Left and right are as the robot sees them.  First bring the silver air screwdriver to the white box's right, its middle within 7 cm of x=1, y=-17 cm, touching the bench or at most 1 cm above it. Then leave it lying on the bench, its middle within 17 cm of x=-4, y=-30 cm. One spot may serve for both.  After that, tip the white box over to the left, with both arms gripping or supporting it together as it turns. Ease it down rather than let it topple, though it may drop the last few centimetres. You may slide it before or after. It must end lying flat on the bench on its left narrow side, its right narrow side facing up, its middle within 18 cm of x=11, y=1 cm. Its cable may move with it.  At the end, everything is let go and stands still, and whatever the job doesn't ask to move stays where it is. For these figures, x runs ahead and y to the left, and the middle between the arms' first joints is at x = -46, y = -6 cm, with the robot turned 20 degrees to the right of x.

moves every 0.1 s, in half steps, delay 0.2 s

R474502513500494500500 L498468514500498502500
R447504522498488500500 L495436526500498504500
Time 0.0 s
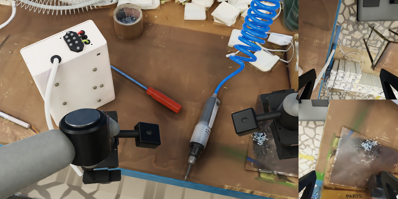C560 R566677329500600504487496599089e627590282 L479678316501600499509498400089e429590258

R419510535498464500500 L492402553501496508500
R407514539498446500500 L493390562501494508500
R411522536498438500500e449514556 L494394572501494508500e529446532
R416528528496436500500e450516551 L491402575499496508500e534448536
R430530528496436498491 L492414582499496510500
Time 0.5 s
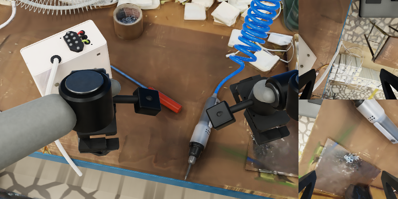C560 R552679338500600505463495593089e621595291 L477659326497600498513499401089e432583262

R439532525498436498491 L496424588501498508500
R448538516498436500489 L495440594501498508500
R456540513496438500494 L495448598499496508500
R465542510496446498492 L496460604499496508500e565478568
R471540507498452498500 L497468612499498508500e578480572
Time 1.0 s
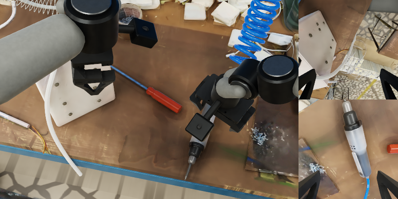C560 R538687345499600503419497558075e611600301 L474641348490599497518499402089e441576273

R478534497498472500500 L499476598501498508500
R486526496498492500500 L503488579499500506500
R492512497 L506500537
R494506497 L503506510e517496510
R496502498 L500506496e506492499
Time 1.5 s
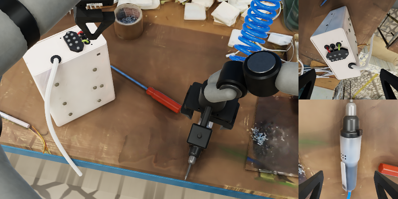C560 R534695346500600501407500536069e605605305 L473634371484599497522501402089e455574288

R494502497
R494502497 L500494502
R496502498 L498496502
hold
hold
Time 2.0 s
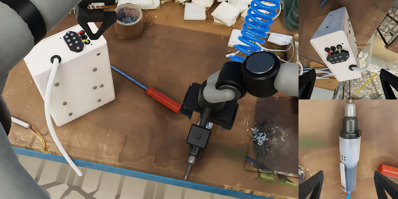C560 R534695346500600501407500536069e605606305 L473636371484599495521499402089e457574289

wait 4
R498528498500502500500
R496558496500504500500
R497576492
R497572494
R497556494
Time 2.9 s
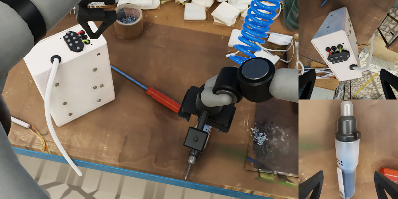C560 R533701347500600502407499537069e603609305 L473635371483599495521499402089e457574289

R499544492
R497524490498498500460
R499510492498500500460
R501502494500500500460
R501502494500498500463
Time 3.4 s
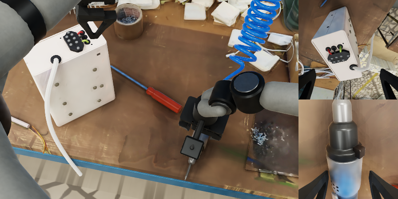C560 R533711347500600502408499539047e600616306 L473635371483599495521499402089e457574289

R502502496500498500463
R502502496500498500463
R502502496
R500502496
R500502496
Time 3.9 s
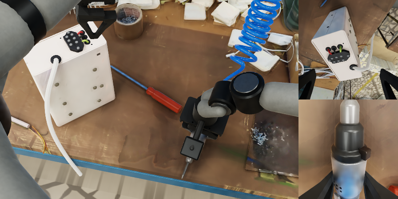C560 R533711347500600502408499538039e600616306 L473635371483599495521499402089e457574289

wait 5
R486476502498510500490
R471450507498518500490
R452444518500538502490
R437444539506554503490
R430456544506560503490
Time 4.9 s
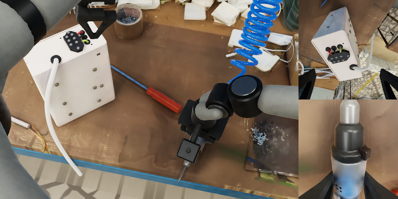C560 R530709344502600499413502550039e599617306 L473635371483599495521499402089e457574289

R426470530502558504490
R431486520500558504490
R439492525502560502490
R449502524502558502490
R451508520502556504490
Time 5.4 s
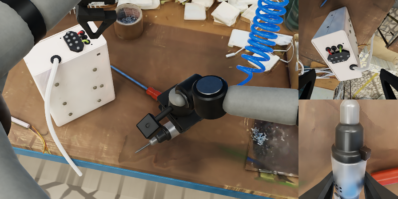C560 R518706350502600501446500584039e589622309 L473635371483599495521499402089e457574289

R464514514502532504490
R470514513501510506490
R482506516
R490502517
R497500512
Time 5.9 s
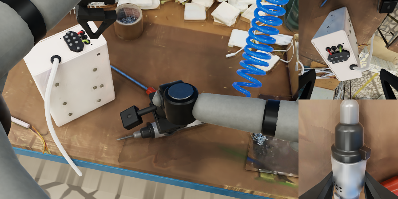C560 R511711352502600500471501596039e579630309 L473635371483599495521499402089e457574289

R497500510
R499500508
R499500508
R499500506
R499500506
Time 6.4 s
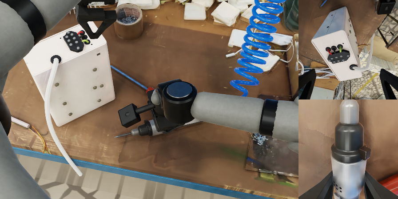C560 R510711353501600501471500596039e578630309 L473635371483599495521499402089e457574289

R501500506
R502500504
hold
hold
hold
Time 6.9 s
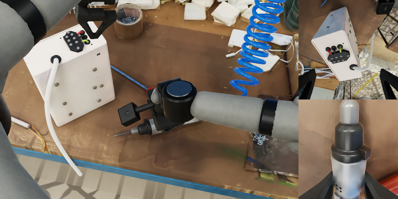C560 R510711353501600501472499596039e578630309 L473635371483599495521499402089e457574289

R502500502500502498519
R502500502500502498519
R502500500500500500518
R496496498
R496494498
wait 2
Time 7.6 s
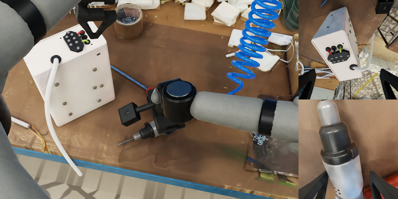C560 R510712354501600501472499596056e578630309 L473635371483599495521499402089e457574289

R502470502500502502500 L498508514500494500500
R500440502497502506500 L495514528500488500500
R493434509495504530500 L499518526500486500500
R494450513492510551500 L504520519500488500500e538500521
R507478513491512557516 L502518514498486500500e540494517
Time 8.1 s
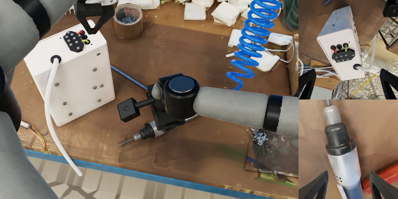C560 R509704354495600500473498596056e581629308 L471636375484599496526500403089e459575291

R508498501488510555516 L502510514500486500500
R494496503487510557521 L506506517502490500500
R484488512489510559513 L505510513500488500500
R482494516489510557514 L499514510500486502500e533502514
R480500514487510557507 L499520506498486500500e535502514
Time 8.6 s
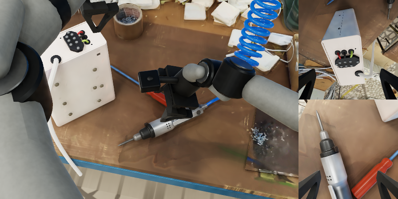C560 R506695359447585497484494598080e596639300 L471639379485599493537499407089e466576295

R478504518487510559500 L503516506500488500500
R470500519489510561500 L505510509502488500500
R461502520489510561500 L503514506500488500500
R457504521489508559500 L502520504500488500500
R452510515492504537500 L500524502498492500500
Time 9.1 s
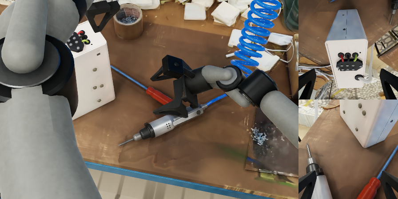C560 R502694365412548498496496600089e593652291 L470642380485599492547500412089e472577298

R448510510496500516500 L500522500e517504506
R465496506501498506500 L500514500e514498502
R483488506 L504506498
R500492504 L506496503
R500494502 L504498502
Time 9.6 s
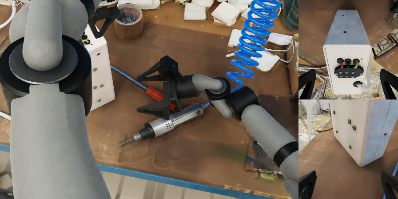C560 R493697368404527499499501600089e581657291 L469647380486598489552498415089e476579300

R500496502
R500496502
R500496502
hold
hold
